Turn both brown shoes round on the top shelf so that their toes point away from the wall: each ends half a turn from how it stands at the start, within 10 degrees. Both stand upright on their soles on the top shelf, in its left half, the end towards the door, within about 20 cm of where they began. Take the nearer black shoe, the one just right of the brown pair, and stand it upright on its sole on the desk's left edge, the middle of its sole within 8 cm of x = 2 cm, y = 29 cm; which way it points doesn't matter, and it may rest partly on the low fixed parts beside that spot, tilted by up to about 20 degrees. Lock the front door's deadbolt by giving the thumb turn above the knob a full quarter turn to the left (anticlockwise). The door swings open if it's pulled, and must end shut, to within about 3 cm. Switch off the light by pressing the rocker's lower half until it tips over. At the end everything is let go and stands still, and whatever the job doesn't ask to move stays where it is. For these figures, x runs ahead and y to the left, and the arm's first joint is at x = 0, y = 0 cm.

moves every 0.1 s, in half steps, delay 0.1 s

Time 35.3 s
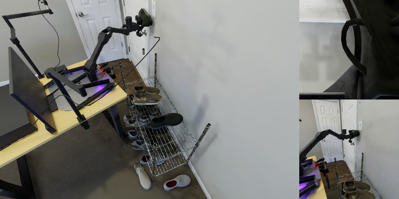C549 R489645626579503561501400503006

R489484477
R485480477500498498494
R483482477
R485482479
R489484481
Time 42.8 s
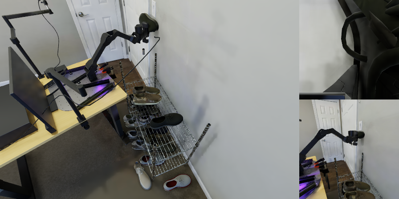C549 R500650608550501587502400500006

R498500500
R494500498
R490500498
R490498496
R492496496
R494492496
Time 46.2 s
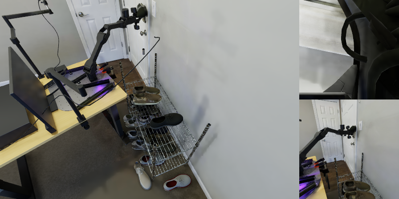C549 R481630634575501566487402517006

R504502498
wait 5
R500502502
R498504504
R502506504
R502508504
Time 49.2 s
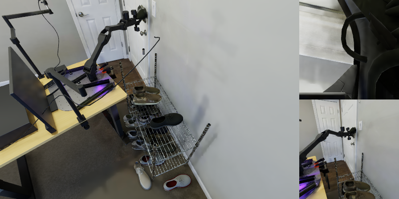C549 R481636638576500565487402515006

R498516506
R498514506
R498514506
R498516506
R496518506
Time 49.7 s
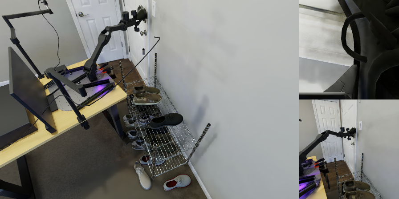C549 R481637639576500565486402515006

R496518506
R498514506
R498516506496500500494
R496516506
R496520508
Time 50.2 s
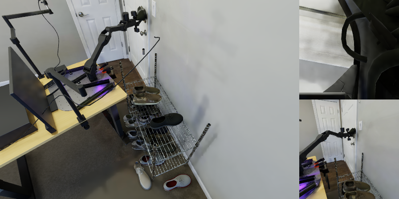C549 R480638639576499565486402515006

R498518508
R498514506496500500494
R496518506
R496520506
R498522508494500500494
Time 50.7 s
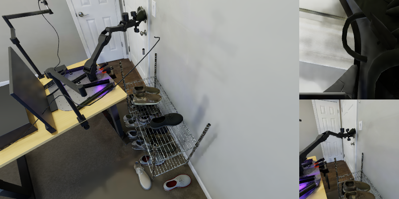C549 R480640640577499564486402515006

R498522508
R496518506
R496520506
R496524508
R496524510
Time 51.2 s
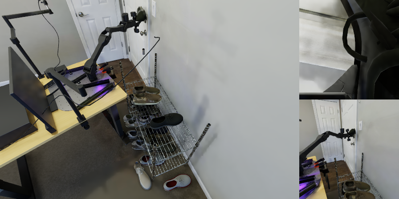C549 R480640640577499564485402516006

R496526510494498500494
R496522508494498500494
R496524506
R496528508
R494528510494500500494
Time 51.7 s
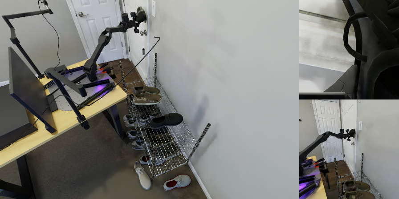C549 R479641641577498564484403516006

R496528510494500500494
R496526508494498502494
R496526508494498502494
R496530508494500502494
R496530508494500500494
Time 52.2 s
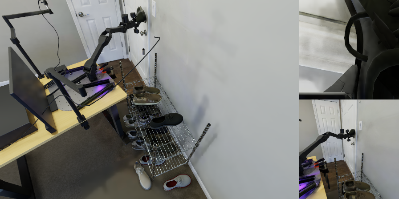C549 R479642641577498564484403516006

R496534510494498500494
R496530508494498502494
R496532508492498502494
R494532510492498502494
R494532510494498502494
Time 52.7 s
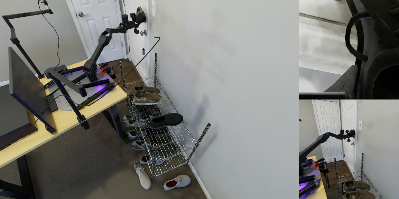C549 R479643642577497564482403516006

R494532510494500502494
R494536510492500502494
R496534510492498502494
R496530508494498502494
R496530508494498502494
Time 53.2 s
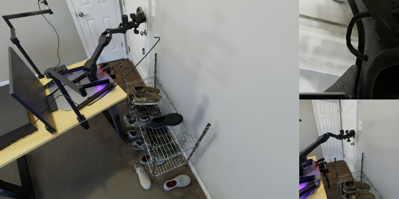C549 R478644642577496564482403516006

R496530508492498502494
R496528506492498502494
R496528506494498502494
R498528506494500502494
R496528508494498502494
R496528508492498502494
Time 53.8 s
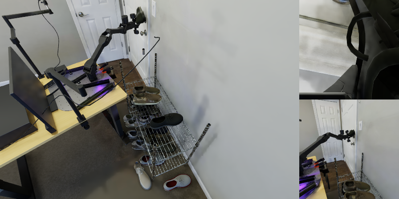C549 R478644643577496564482403516006

R496526506494500502494
R496528506494500502494
R498526506494498502494
R496528508492498504494
R498528506494498504494
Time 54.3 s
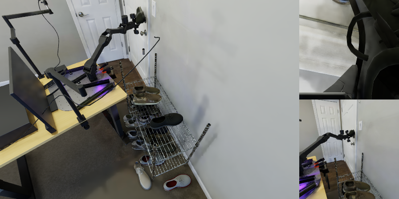C549 R478644643577496564482403517006

R498526506494498502494
R496526506494498502494
R496528506494500502494
R498528506492500502494
R496526508494498502494
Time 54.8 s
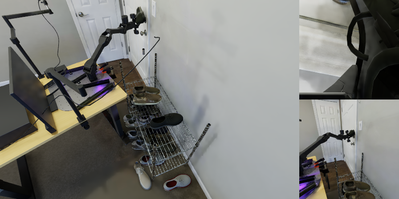C549 R478645643577496564482403517006

R498522506
R498522504
R498520504
R496522506
R496520506
R498518504
R500516502
R498510502
R502494494498500504494
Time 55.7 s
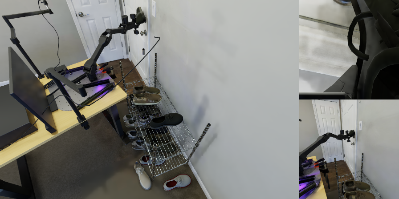C549 R478645643577497564482403517006

R505482488
R509470484500500504494
R511462481
R513448475504500502493
R518442469506502504493
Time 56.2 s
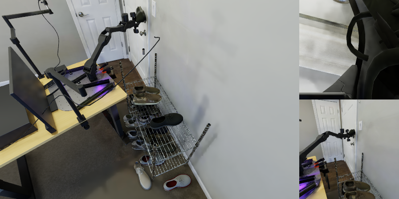C549 R479640640575502566485403519007

R498448464508498504493
R476452461508496504493
R473464471508496502493
R477476483506496500493
R485488487
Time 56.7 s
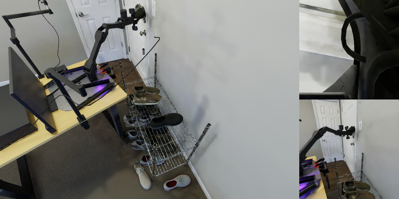C549 R476632634574502568488402515007

R487492489
R489486489504500500493
R489484489
R491486490504498500493
R494488492
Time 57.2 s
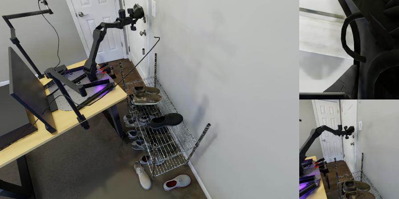C549 R472631632573502568489402514007

R494486492
R492486494504500498493
R492486492
R492488492504498500493
R492488492
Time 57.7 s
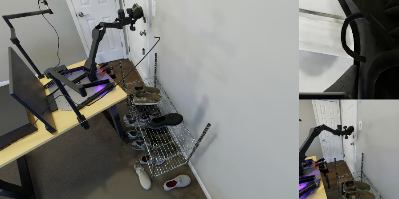C549 R471631630572501569489402513007

R494488492
R494488492
R492486492504500500494
R492488494
R492488494
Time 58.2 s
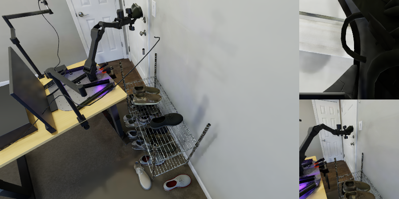C549 R469630629571501570490401512006

R496490494
R500490494
R500490496
R500490496
R500490498
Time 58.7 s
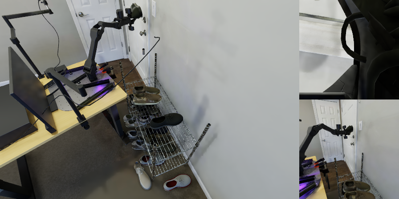C549 R468629629571501570490401512006

R500492498
R500496498
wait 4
R500500502
R496502504502498502494
R488504507504496506494
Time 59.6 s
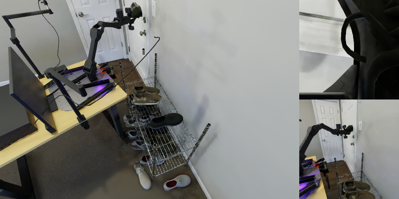C549 R468628629571500570490401511006

R479512511503494510494
R471514515503494514494
R465520518503494516494
R461522520505492520494
R455524522505492522494
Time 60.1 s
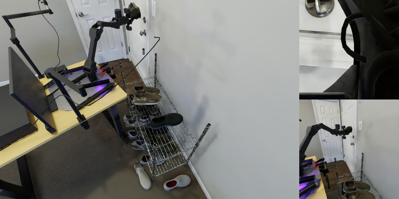C549 R460632632567506574502400507006

R447528523505490526494
R443528521507492528494
R435534523506492532494
R431536523504492534494
R423536520504492536494
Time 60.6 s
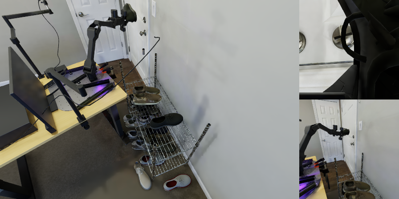C549 R445639638560519578527404502006

R421540518504492538494
R415540516504494538494
R409542511502494540494
R406544507500496542494
R404546503500498544494
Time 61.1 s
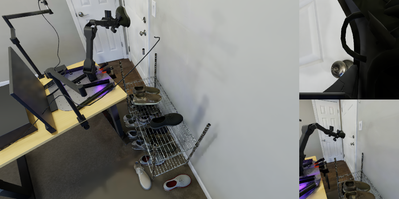C549 R423649641547535581557418501006

R402546499498500544494
R398548493496502546494
R397544487496504546494
R397546481494506544494
R395544475492508544494
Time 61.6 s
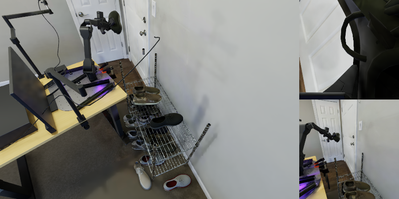C549 R397659638534552578584446500006

R397546469490510542494
R400546463488512541494
R402544457486512539494
R402540453486514537494
R407538447486518535494
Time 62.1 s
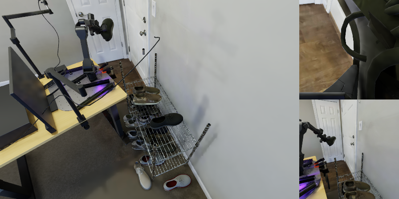C549 R372669629522569569597477493006

R411538441484520533494
R415538436482522531494
R421534432483522529494
R425532430483522525494
R432530426483524521494
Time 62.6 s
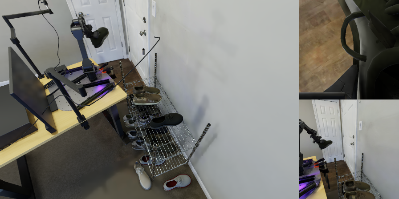C549 R351677613515582556597500475006

R438528425483526519494
R442524425483526517494
R450522423483526515494
R456520422483526511494
R462518424486526509494
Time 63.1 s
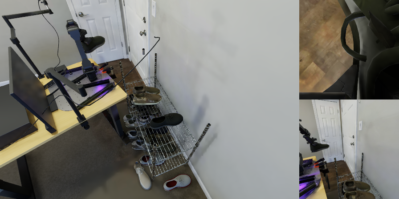C549 R336681594514590542588508453006

R466516426486526507494
R472514426488526505494
R476512429488526501494
R481510431490526499494
R483508435492524500494
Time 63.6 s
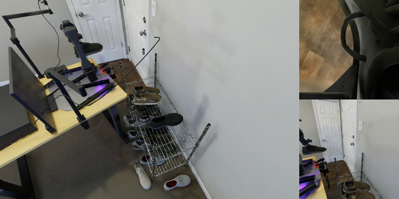C549 R329684576519594530575506434006

R487508439492522500494
R493504444492520498494
R495504446494520496494
R497502450496518496494
R498502456496516496494
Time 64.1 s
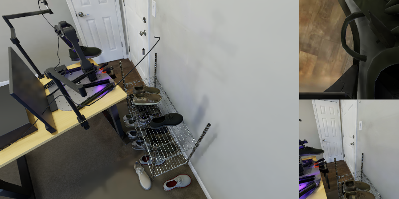C549 R326684563525594523561503421006

R500502460496514496494
R502502464496514496494
R502502468498512496494
R503500474498508496494
R503500480498506496494
